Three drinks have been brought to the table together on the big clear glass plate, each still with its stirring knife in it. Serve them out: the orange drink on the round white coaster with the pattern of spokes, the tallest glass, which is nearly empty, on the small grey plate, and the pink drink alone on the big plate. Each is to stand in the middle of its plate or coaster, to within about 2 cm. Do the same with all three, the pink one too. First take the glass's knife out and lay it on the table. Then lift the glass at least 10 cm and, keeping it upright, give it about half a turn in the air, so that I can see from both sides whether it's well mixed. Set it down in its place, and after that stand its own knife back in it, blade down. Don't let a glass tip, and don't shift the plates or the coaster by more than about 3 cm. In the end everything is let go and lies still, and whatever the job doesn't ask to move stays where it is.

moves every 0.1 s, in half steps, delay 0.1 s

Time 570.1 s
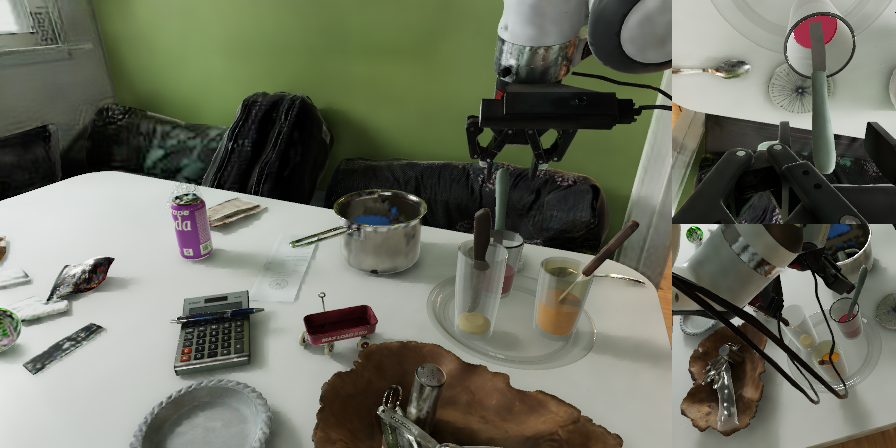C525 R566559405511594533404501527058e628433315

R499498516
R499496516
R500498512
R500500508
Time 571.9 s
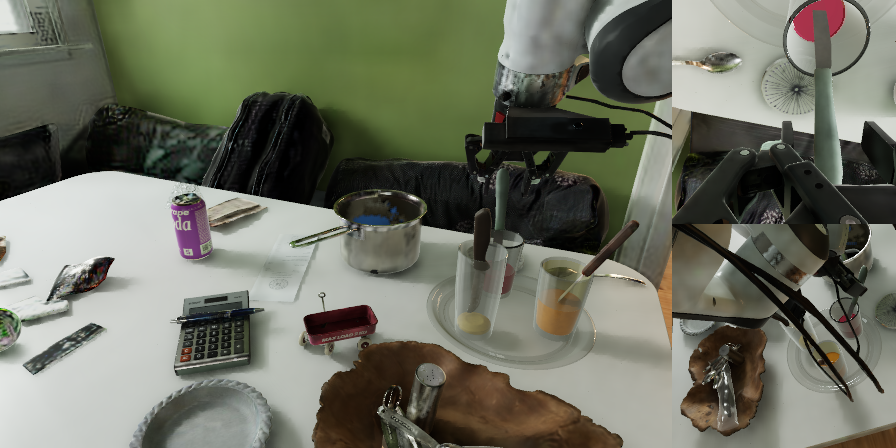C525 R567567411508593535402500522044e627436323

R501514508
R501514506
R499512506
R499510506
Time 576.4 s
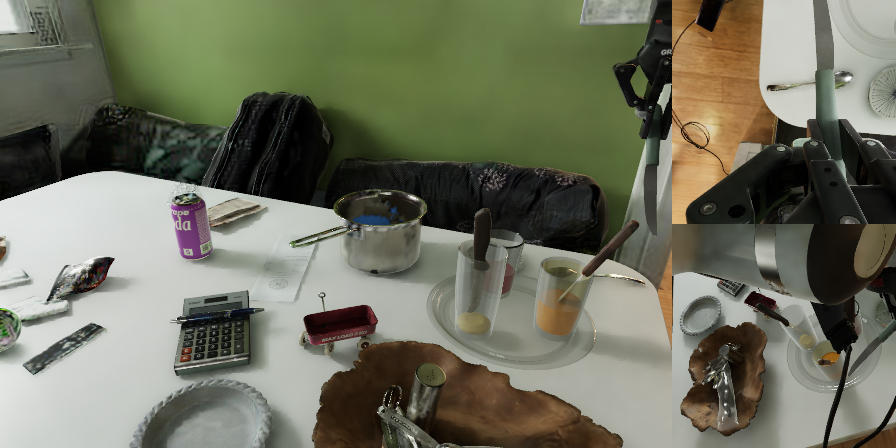C525 R612545396501600501408500538019e644427293

R507590452463504517490
R500594457463504517490
R495596462461504518490
R490592467461504520490
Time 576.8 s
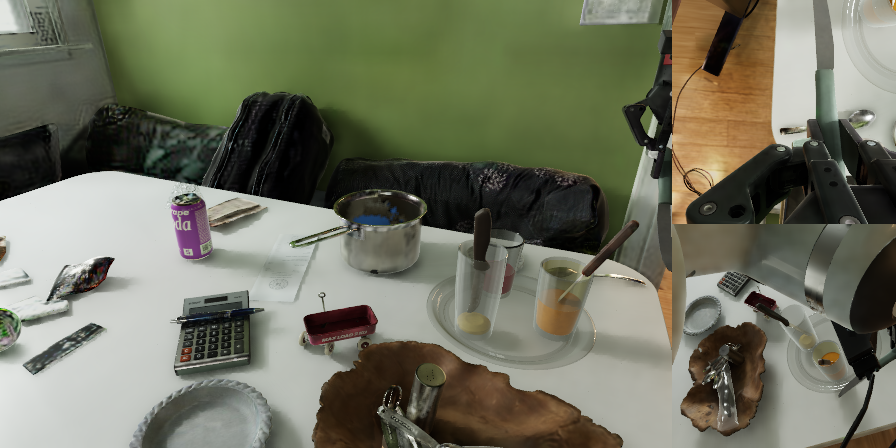C525 R614559390494599485409501542019e642428303

R483592477461504520490
R478592482463506521490
R477590486463506521490
R475592488464506523490
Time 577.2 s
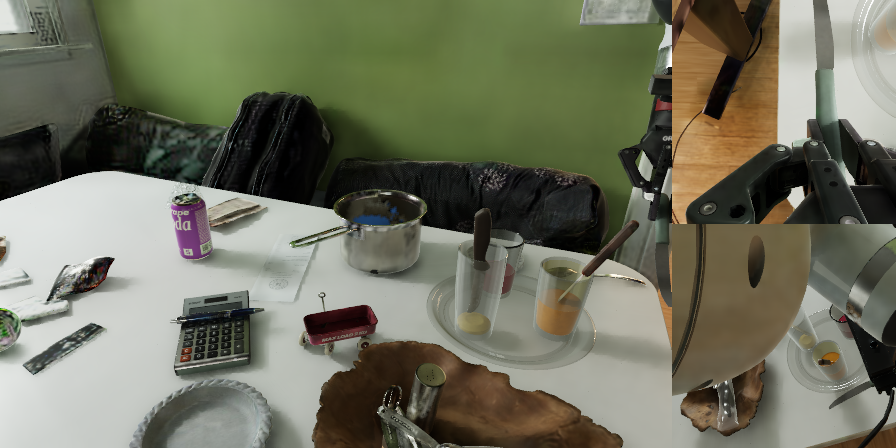C525 R613573386485594469411501546019e638432317

R474592491462506524490
R475588495464506523490
R471588497464506525490
R470582502466506525490
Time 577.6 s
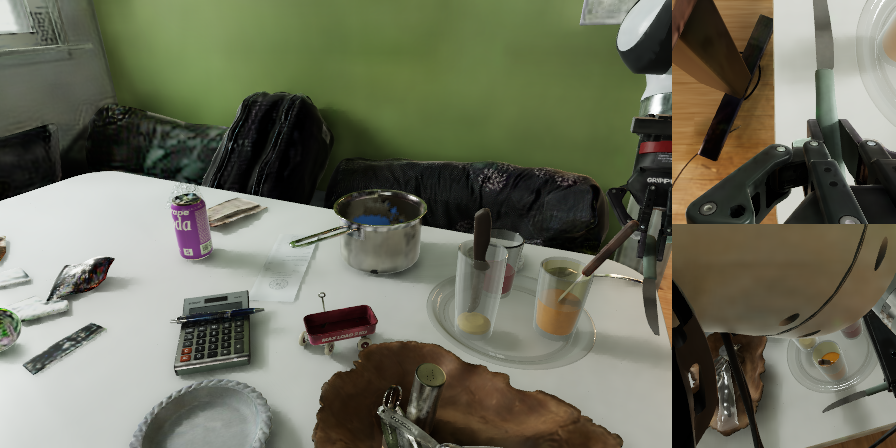C525 R611587384478586455413503549019e634440333

R470564504474506523490
R471552506479504520490
R470540504485502519490
R470530502489502516490
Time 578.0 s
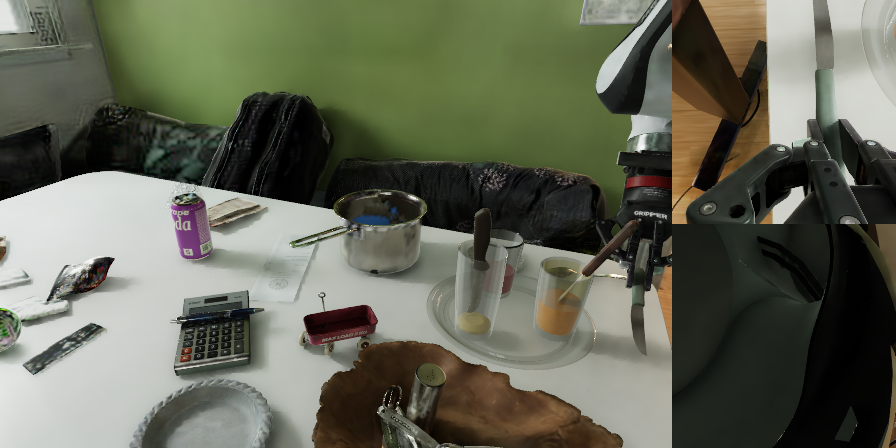C525 R611598384473580446414504550019e632449345

R471516499491502516490
R475510499493502516490
R477506498494502513490
R477506498496502513490
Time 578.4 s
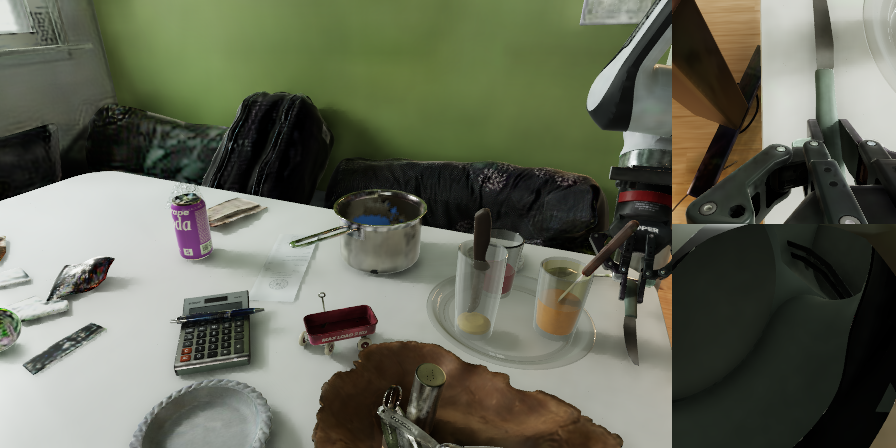C525 R610602385472578445414504550019e631453349

R477506498496502513490
R477504498496502513490
R480504500498502513490
R480502500498502513490
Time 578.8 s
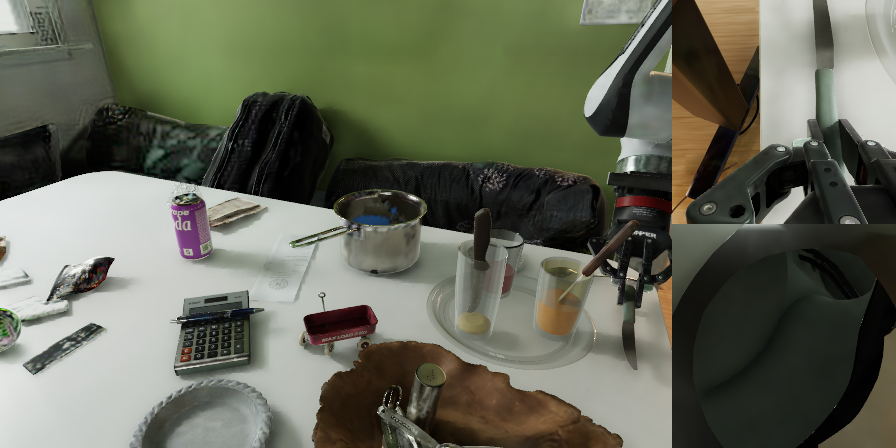C525 R610604384472578444413505550019e631455351

R480502500498504513490
R480502500498504513490
R480500500498504513490
R480500500500502512490
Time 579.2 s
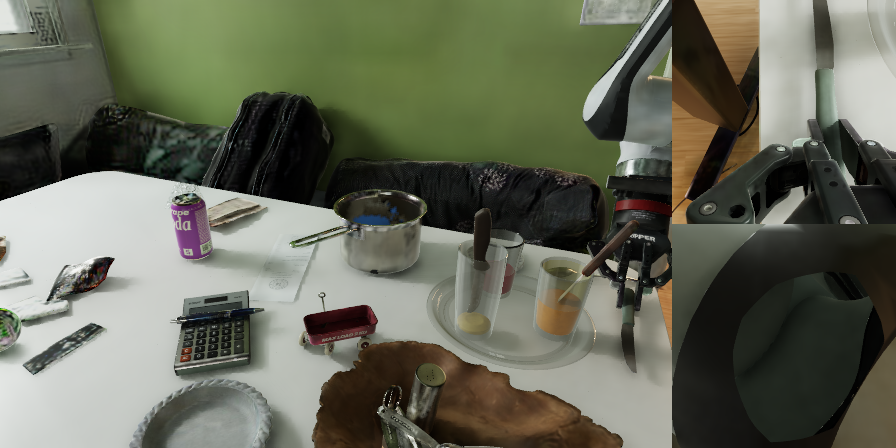C525 R610605384472577443413505550019e631456352

R480496500500502512490
R480494500500502512490
R480494502500504510525
R480494502500504510525
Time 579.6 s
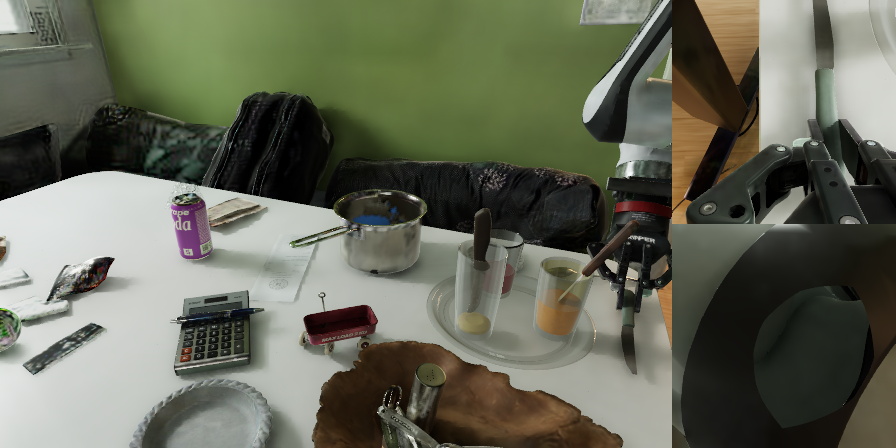C525 R609605384471577443413504550019e631456352

R484494501500502510525
R490496500499502506516
R496498499499500504506
hold
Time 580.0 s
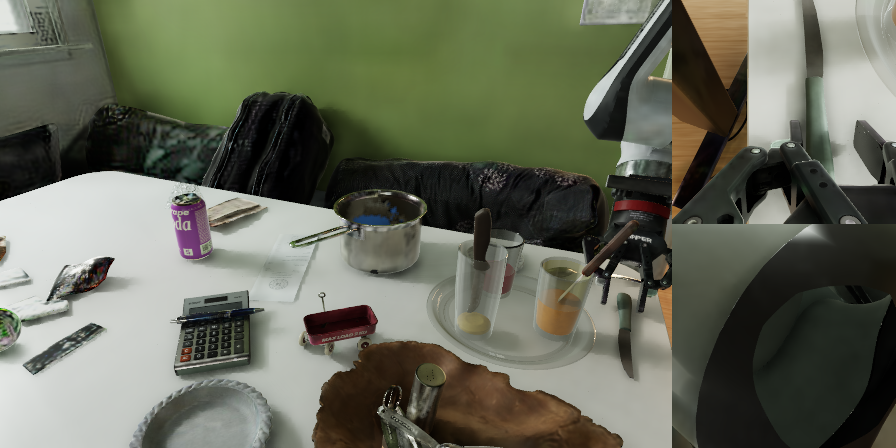C525 R607605385467576444414500551044e633456352

hold
hold
hold
hold
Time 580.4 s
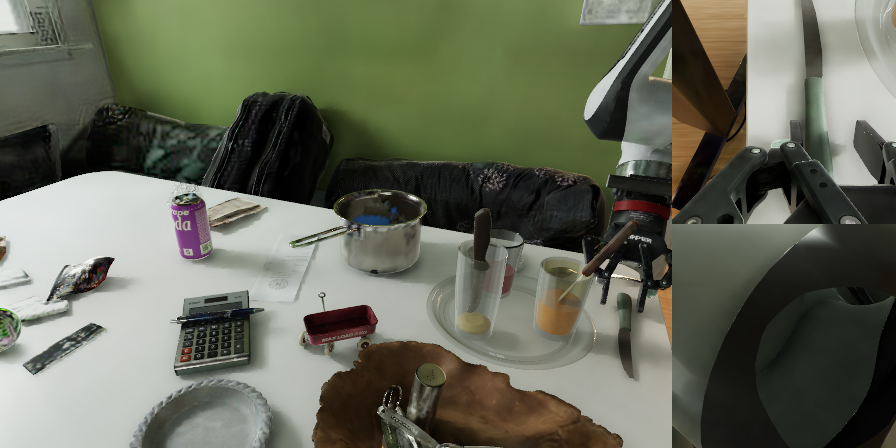C525 R607605384467576444414500551044e633456352

hold
hold
hold
hold
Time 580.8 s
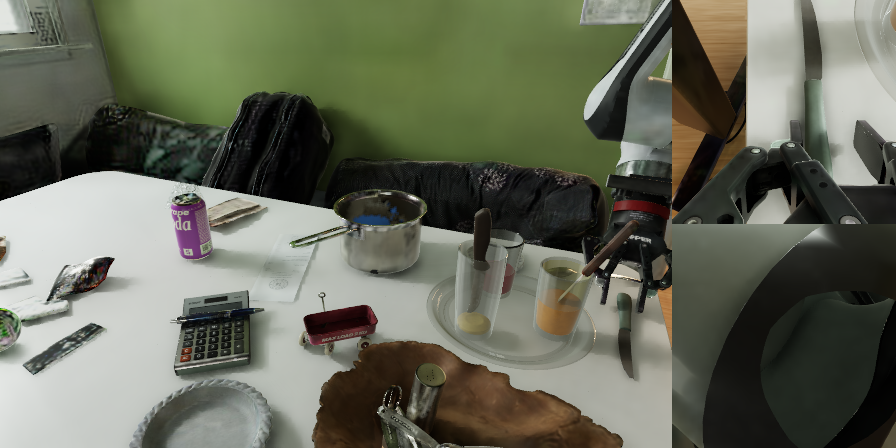C525 R607605384467575443414500550044e633456352

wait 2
R505476505
R508450511
R496420521
R485394529
R456378535499498496500
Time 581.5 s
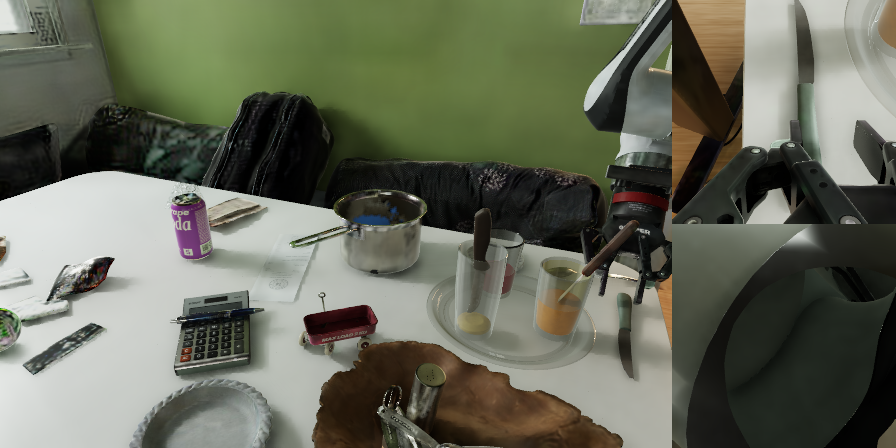C525 R605598387465574443414498550044e633454351

R432374537497496494500
R410382531491492496514
R395394526487490498514
R390406519486488499510
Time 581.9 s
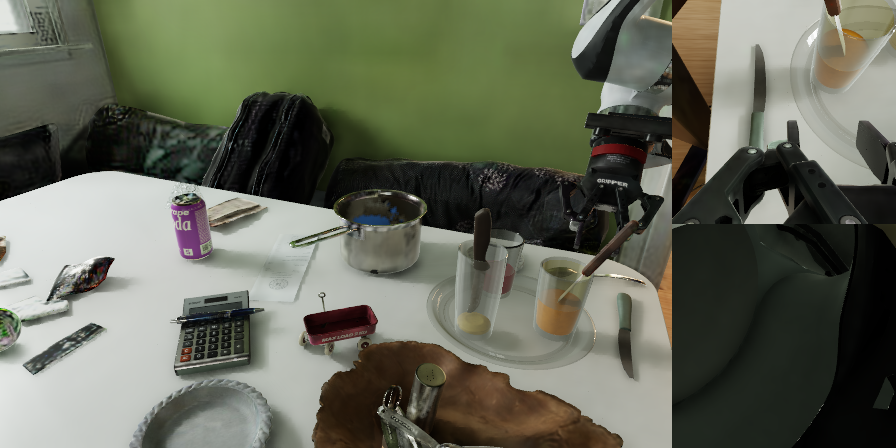C525 R592580393463571440413496549057e632450347

R389414517484488499500
R388418509487490496500
R385422504493492493500
R381424486497496493500
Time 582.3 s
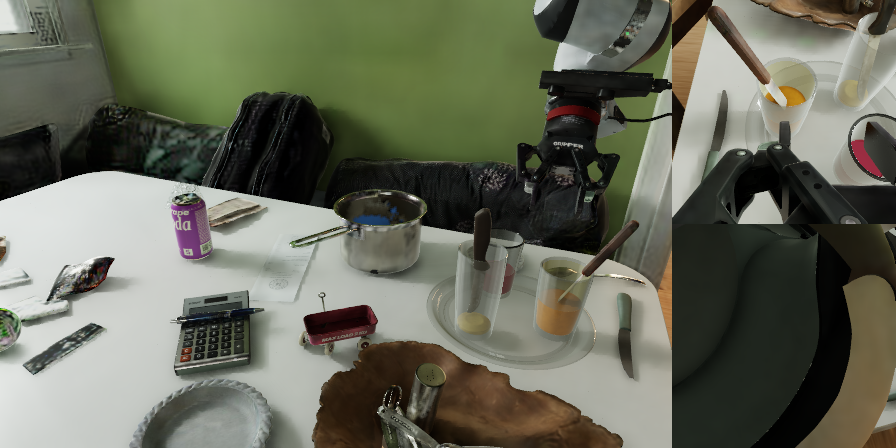C525 R575565394466566433410497543058e628450346

R380422470497498494500
R397434450499500494500
R418446442499502494500
R438456441501504494500
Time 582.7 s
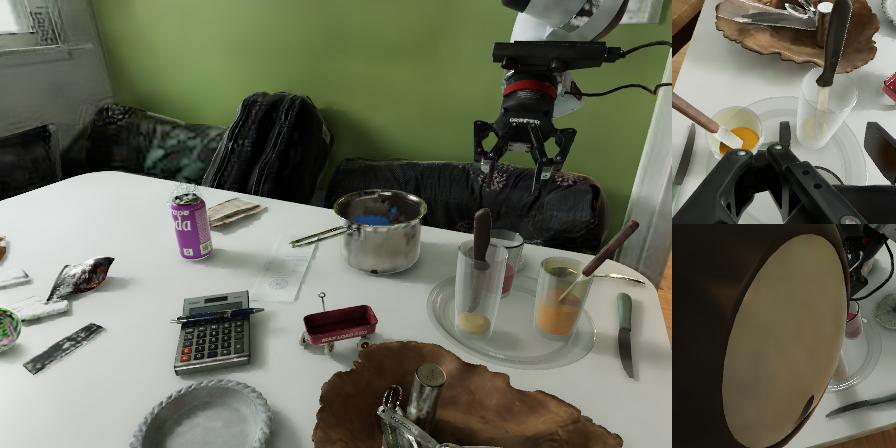C525 R558556389469566431408498540058e624449343

R462470452501506494500
R475486454501506494500
R482500457501508494500
R482508457501508494500
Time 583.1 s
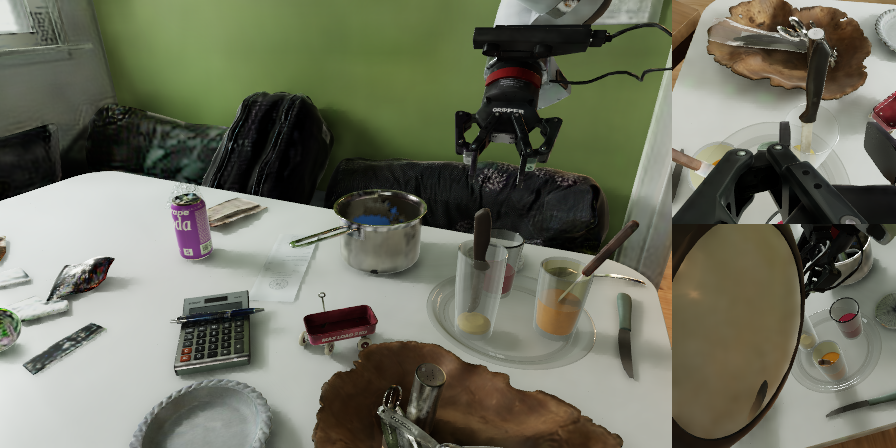C525 R552552383469565430408498539058e623447340

R480510461503508493500
R483508465505508495500
R486508470505508495500
R489508476505508495500
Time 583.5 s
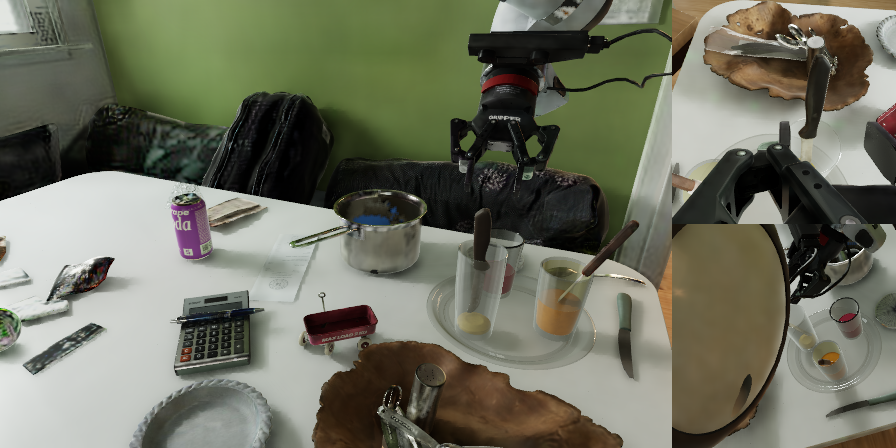C525 R550554379469564430408499540058e622447339

R492510477505506495500
R492512479505506495500
R492510479505506495500
R495508483505506495500
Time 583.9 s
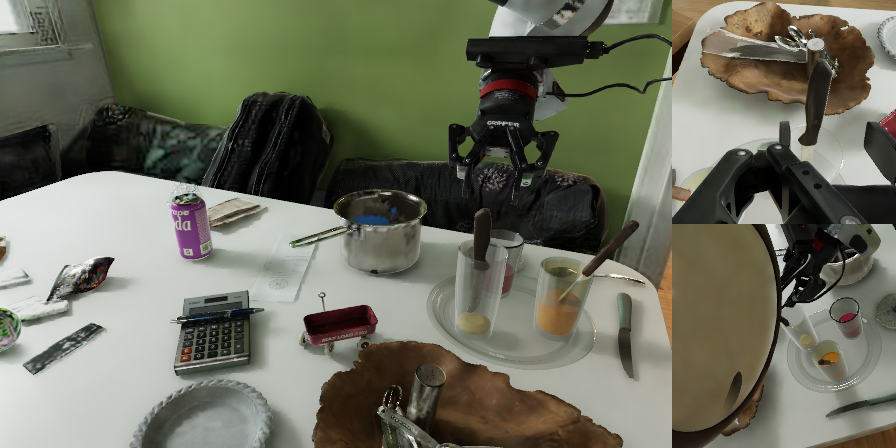C525 R549555377469564430408499540058e622446338

R495504487505506495500
R498502490505506495500
R499500492505506495500
R499500492505506495500
R499500492505506495500
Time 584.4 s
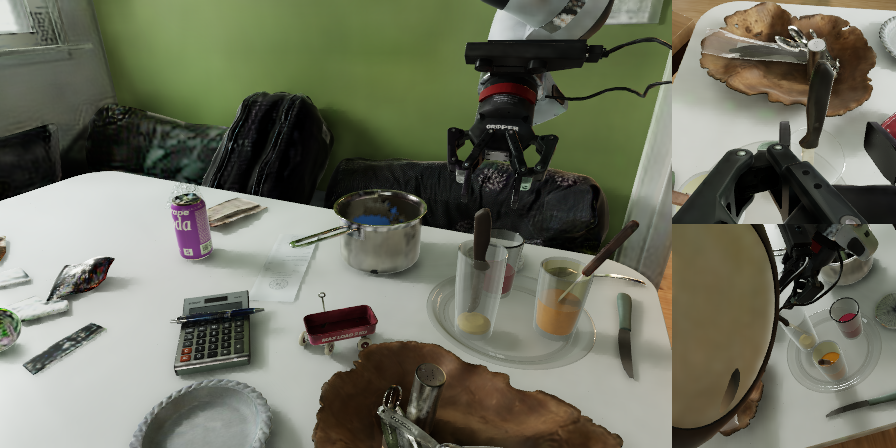C525 R548556377469564430408499540058e622446338

R498498490505506495500
R499498492504504497500
R499498494
hold
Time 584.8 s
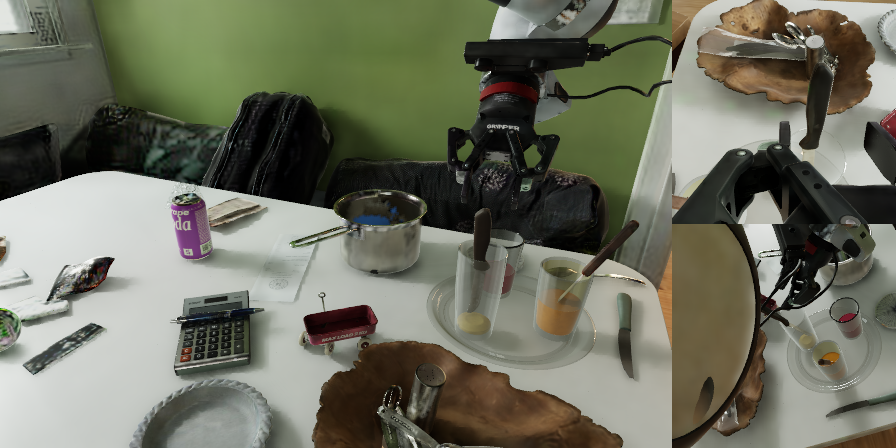C525 R548556375469566432409500542058e622445336

hold
hold
R499502504
R499502504
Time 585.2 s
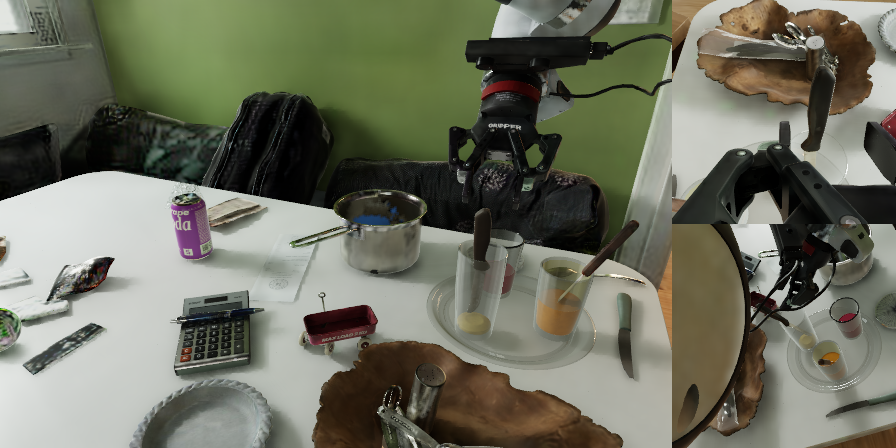C525 R548556375468567432409500542058e622444335

R499502504
R499502504
R499502504
R499502504
R499502504
R499502504
R499502504
R499500504
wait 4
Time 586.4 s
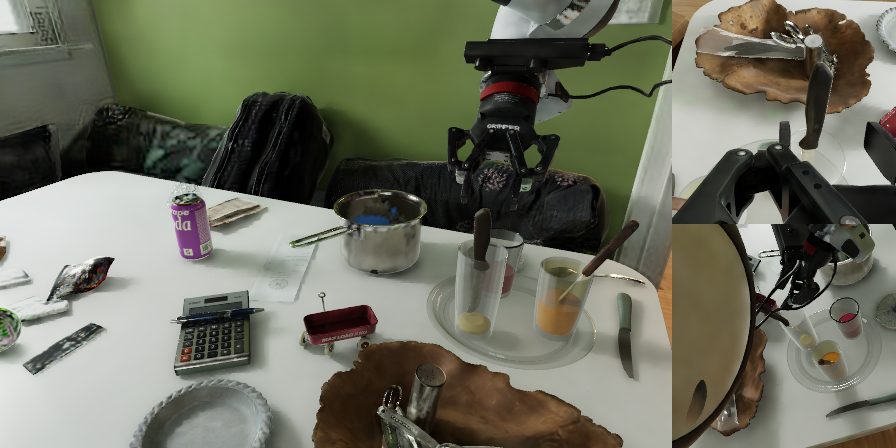C525 R548556376468567433409500542058e622444336

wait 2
R497510484500494500500
R493520473500490500500
R489528465500490500500
R489534461500490500500
R491534465502492500500
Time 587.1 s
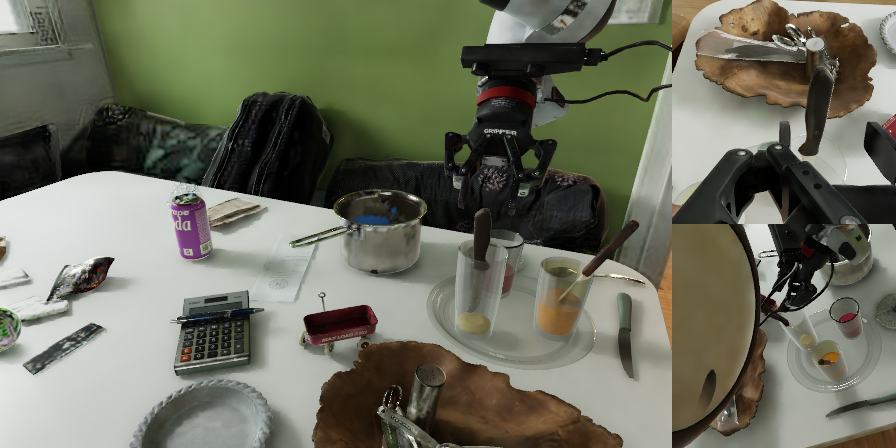C525 R546558373470565431408500540058e621445336

R494530471504494499486
R496526476504496499486
R496524478506496499490
R497520482506496501500
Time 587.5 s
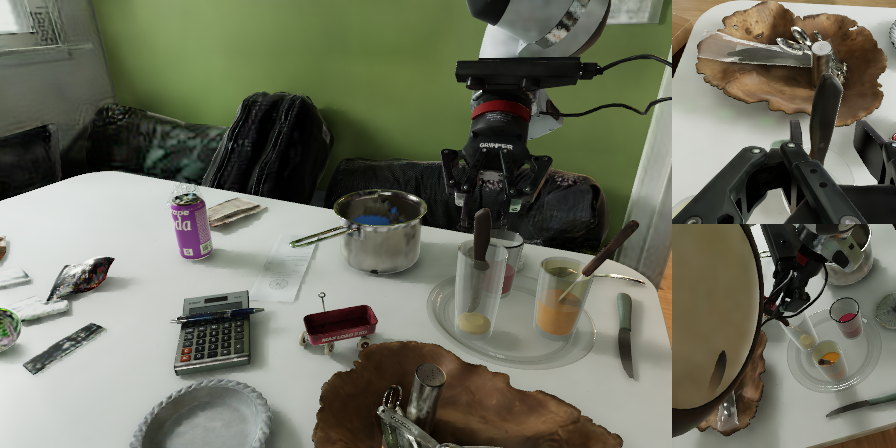C525 R545561370471565429408501539043e620446337

R497518482506498501500
R499518482
R499518484
R497516484
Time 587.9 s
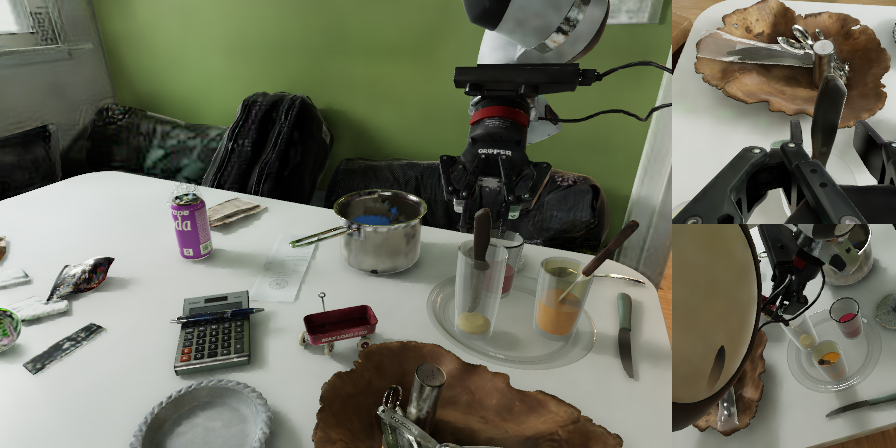C525 R545563368472565430408501538043e619446337

R497512486
R498510488
R498508490504498501460
R499508492504498501460
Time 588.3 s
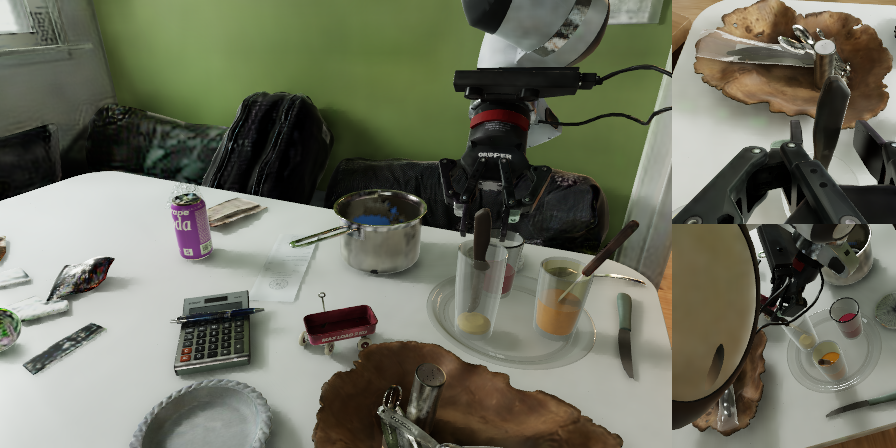C525 R545563368472565430408501538040e619446337

R499508492504498501460
R500508492504498501471
R501504494504498501480
R501504496504500499480
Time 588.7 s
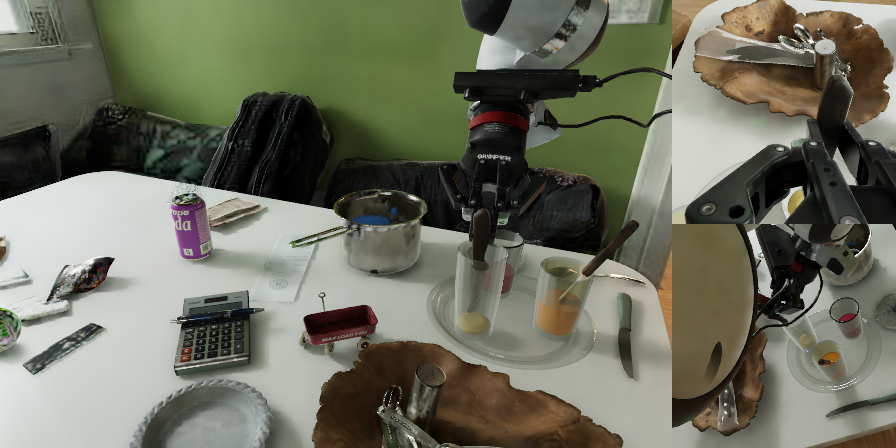C525 R544564367472566430407501537020e619446336

R502504498502500500481
R504504497
R504504499
R504504499
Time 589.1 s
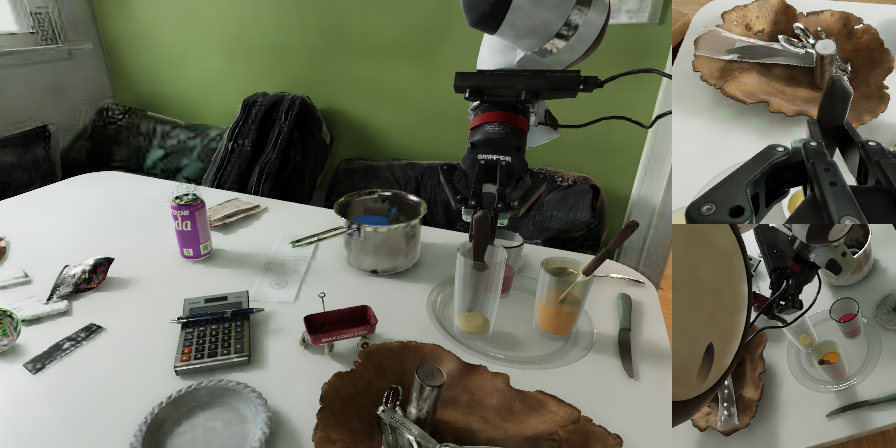C525 R544564367472566430407500537020e619446336

R502504500
R502504500
R502504502
R502504502
R502504502
R502504502
R502504502
R502504502
R502504502
R501476496
R499448492
R495408485
R494370479
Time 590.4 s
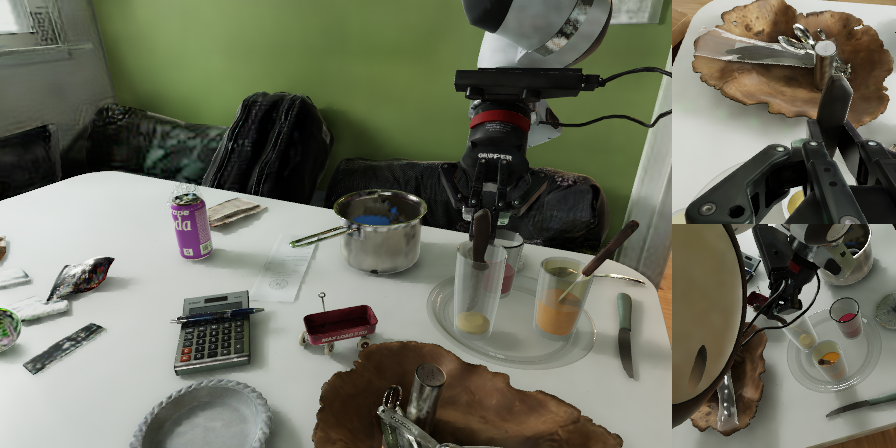C525 R544561366472567431407499537020e620444333

R495344472
R498334470
R498334470504506491490
R497338472510508488490
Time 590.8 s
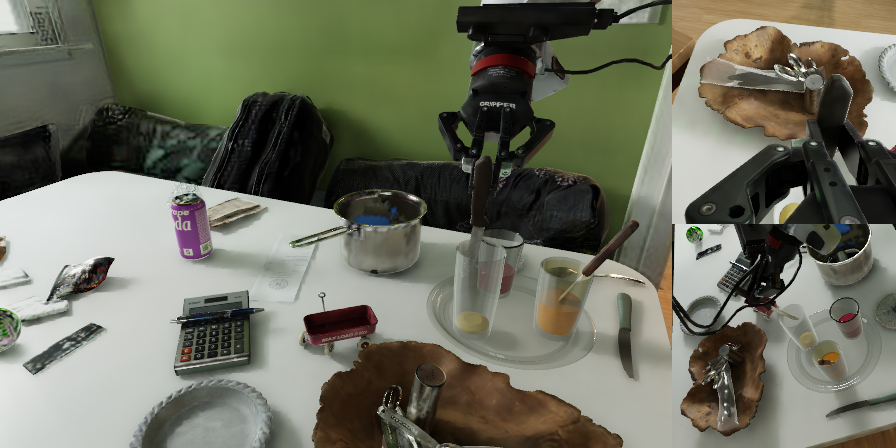C525 R541541364471568432407497537020e624438325

R480362502521512484490
R467388531530516478490
R465450553534516473490
R466504568534514473490
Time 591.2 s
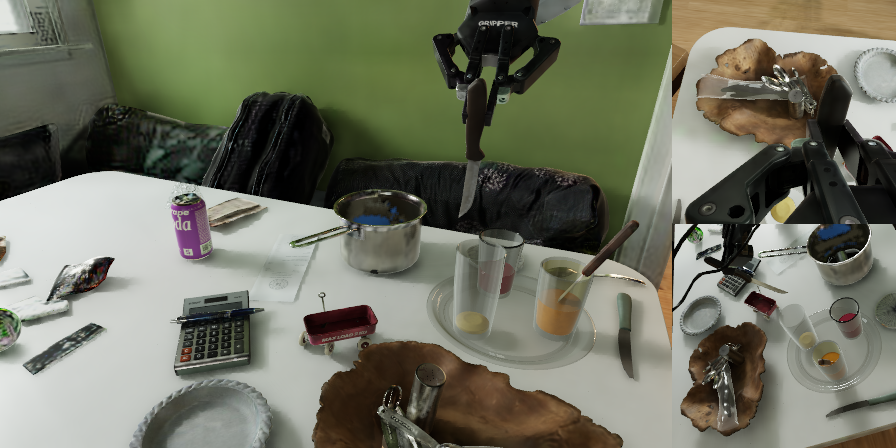C525 R536524366470578445410496543020e627433316

R468542569530514474490
R472566568528514474490
R474578566526514475490
R475578562526514475490
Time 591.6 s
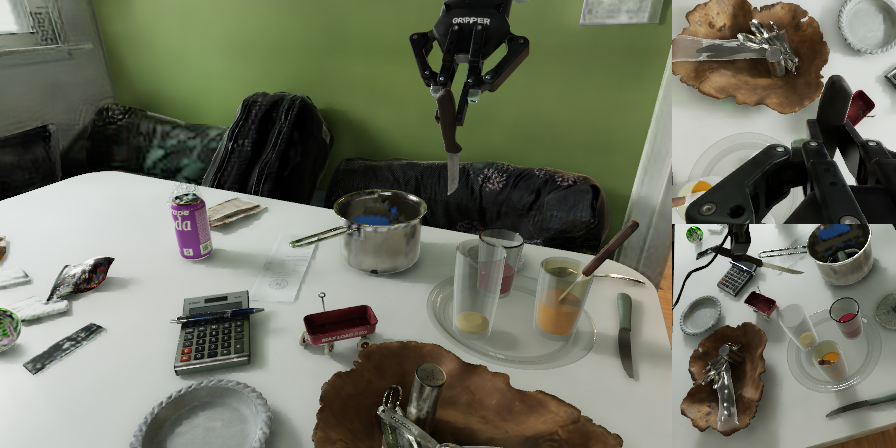C525 R532531374475588460412496548020e625434316

R478580557526514475490
R480582555526514475490
R483580550526514475490
R485584548528514474490
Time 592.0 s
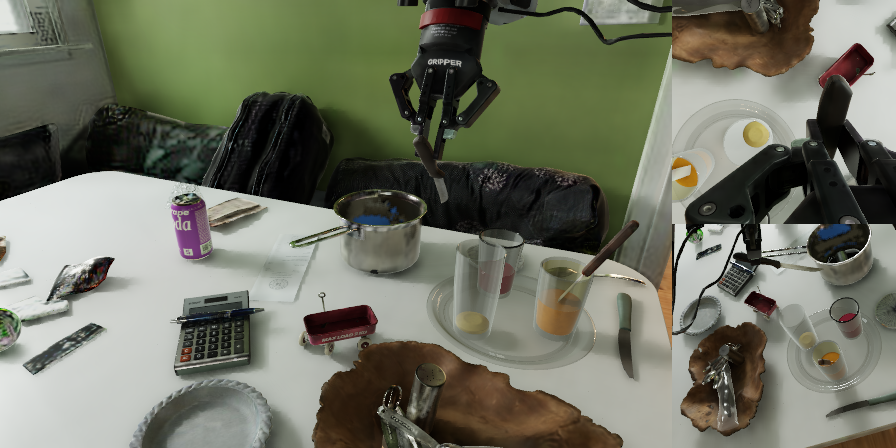C525 R528544381482595474415498552019e620437319

R487586547528516474490
R488586545528516476490
R490588547528516474490
R493590548528516474490
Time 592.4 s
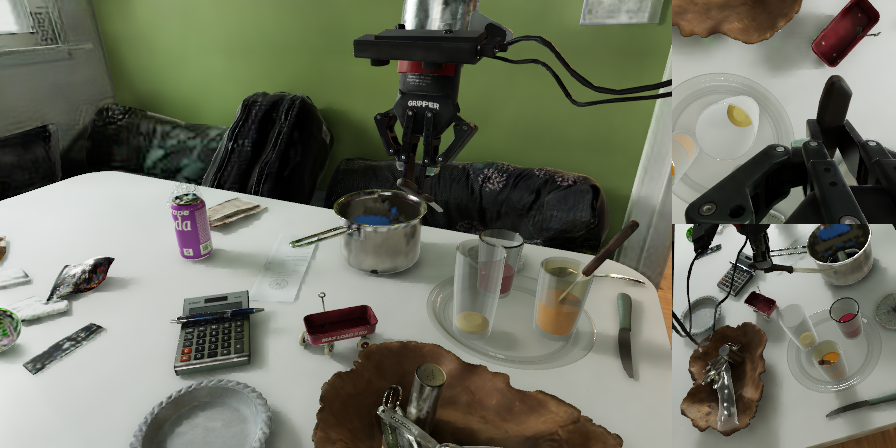C525 R526557385490599489417498556020e614440322

R493588548528516474490
R491588551528516474490
R489590551528518474490
R486586554528518474490
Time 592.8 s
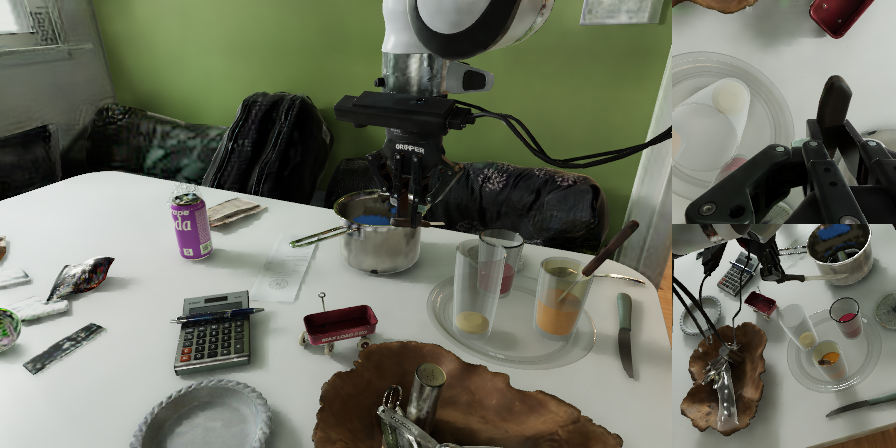C525 R525571389501600502421500561020e606446325

R486590556530518474490
R484592556529516472490
R486588556530516474490
R486588556530516474490
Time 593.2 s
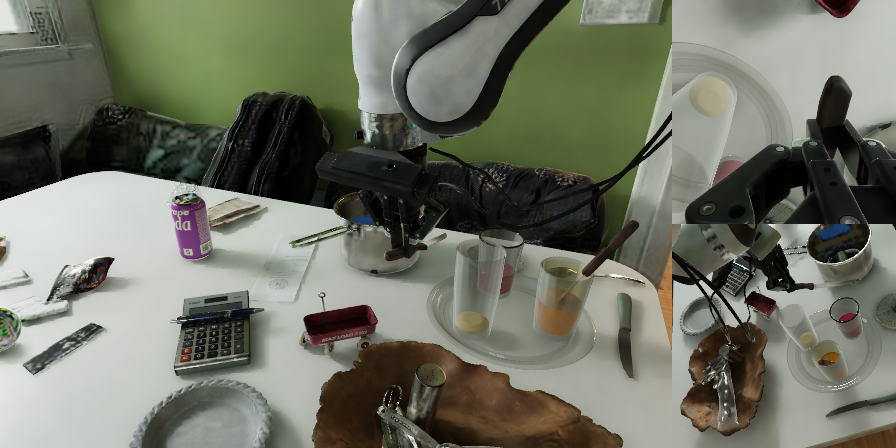C525 R524584392513598513424501566019e597454326

R490582555528516474490
R491564551524514477490
R496554545521510482490
R500542541517510484490
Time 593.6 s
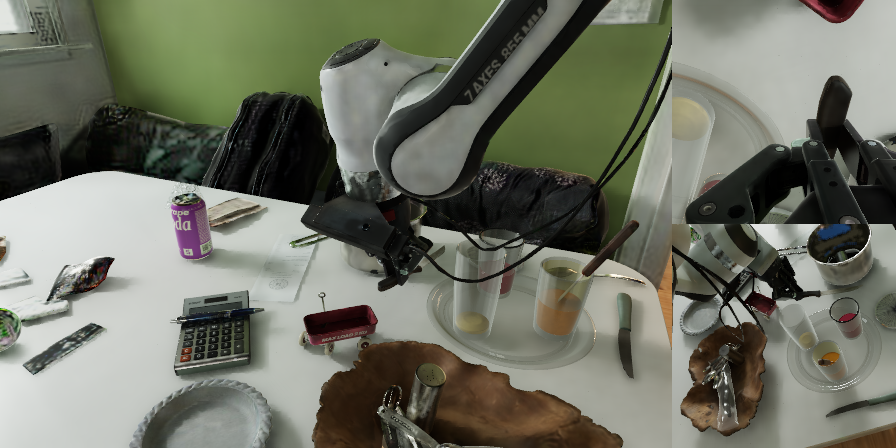C525 R522597394521595522427500569019e588462326

R503532538514508487490
R503526536512508488490
R504520534510506490490
R504518532508506490490
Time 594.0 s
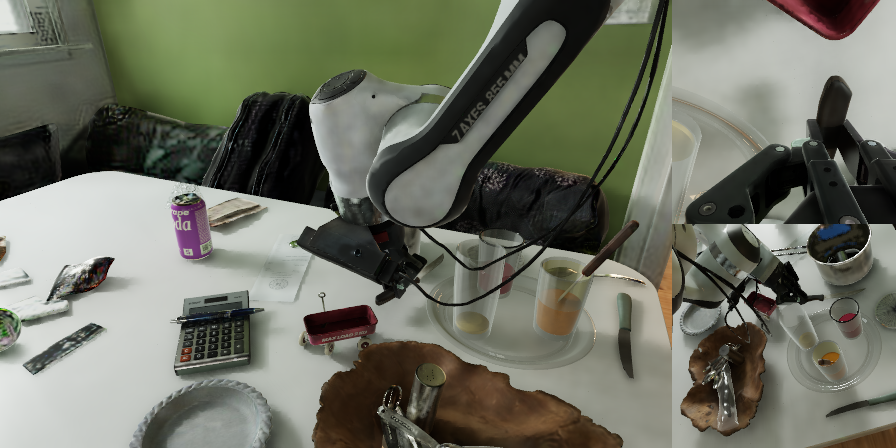C525 R522602395523594524428500570019e585467327

R506516529509504492490
R503510528509504492490
R503508528509504492490
R501506528509504492490
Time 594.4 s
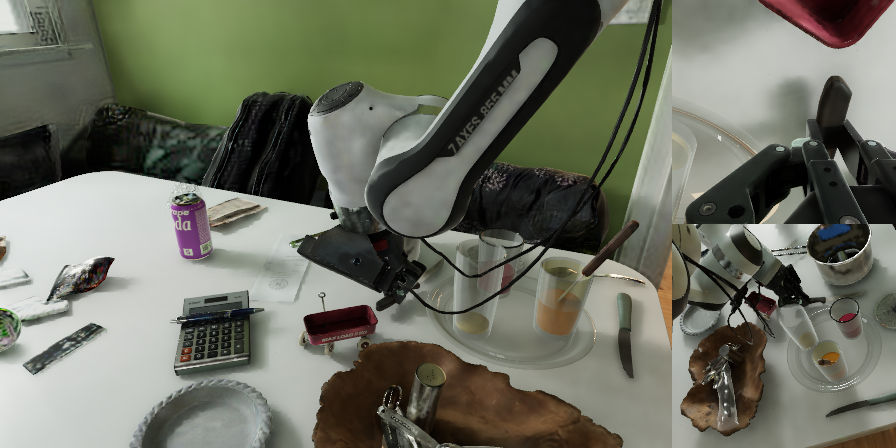C525 R523604395524594523428501570019e584469327

R501506528509504494490
R503506528509504494490
R503506528509504494490
R503504528509504494490
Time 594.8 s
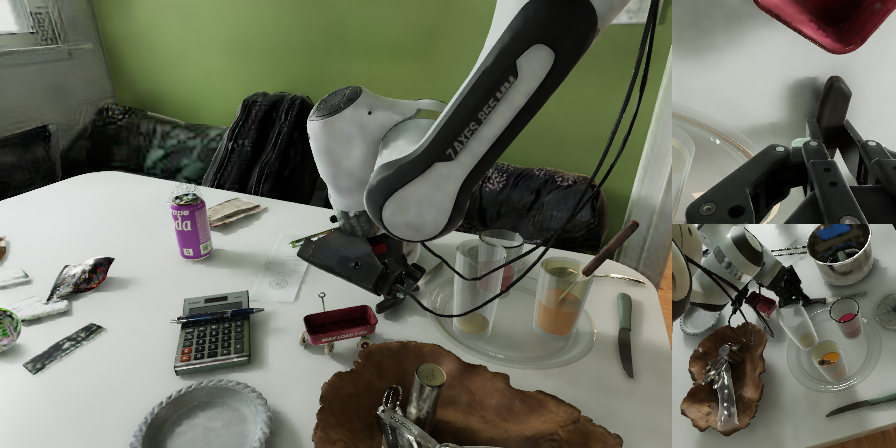C525 R523605395524594523429501570019e584470327

R501502528509504494490
R501502528509504494490
R501500528509504494525
R502500524507504495525
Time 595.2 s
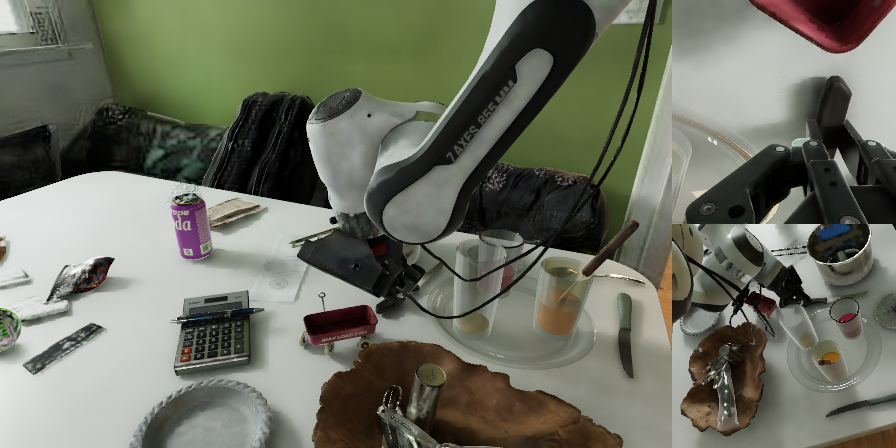C525 R522606397525594525429500570019e583471327

R503500516503504495525
R503500506501502496515
R502498500500502498505
hold
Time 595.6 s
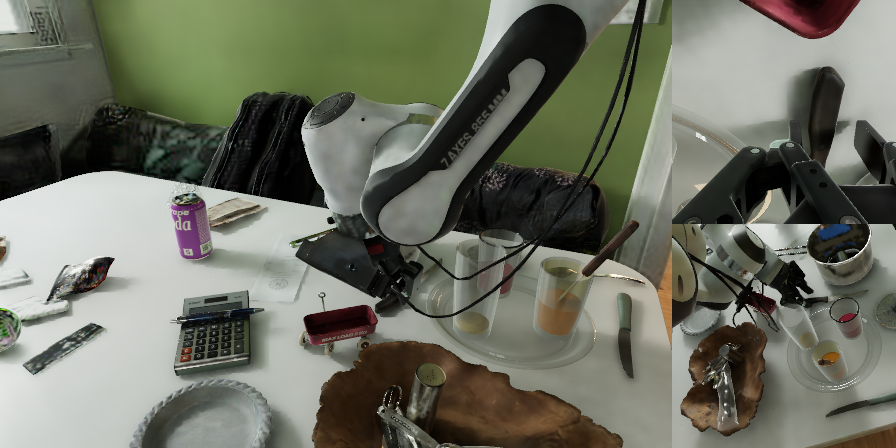C525 R523606399527593527430500571044e582472328

R502498498
R502500498
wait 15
R499472494
R495446493
R500408488496502503500
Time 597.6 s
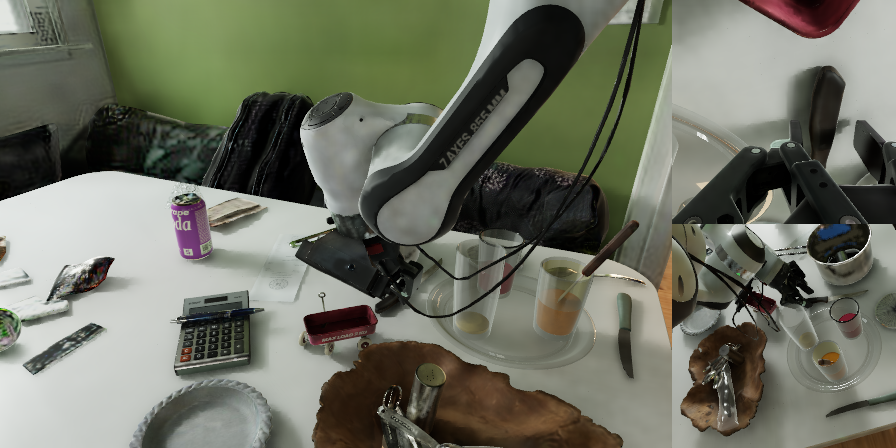C525 R522605399527592527430500572044e583471327

R505378483491506508500
R521352472484508513500
R536338465479508516500
R555336457477510521540
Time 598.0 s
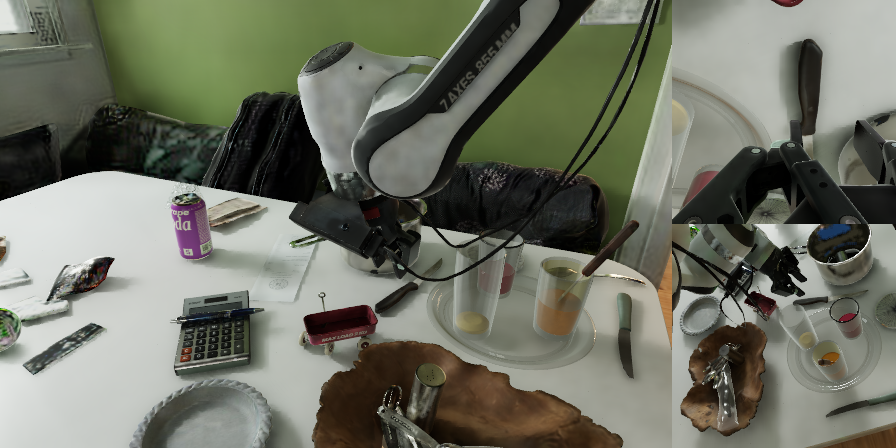C525 R522588398523595522434499575044e590461325

R566338451477510521540
R581350436478510523540
R589362424478508523531
R594402415480508522521
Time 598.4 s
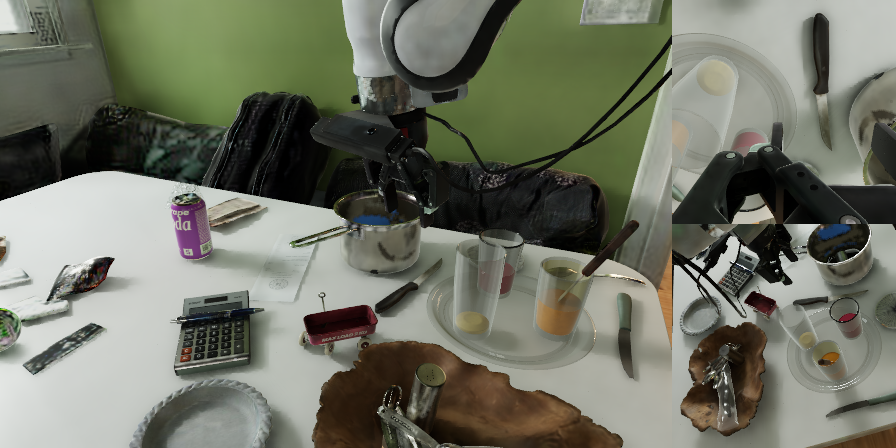C525 R530565393513598511439499579077e604445321

R595438413483506519511
R588466416487506517500
R561486437492502514500
R546504453494502513500
